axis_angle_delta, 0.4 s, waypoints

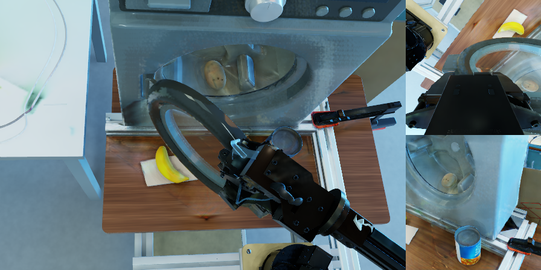R 117 119 305, 12 -13 -98, 76 65 1, 47. Camera -2 250 817, 34 -14 -93, -3 -99 13

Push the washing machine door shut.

position: 3.8 -4.0 0.0; rotation: -0.06 -0.25 0.97 8.7; gripper: 4.7
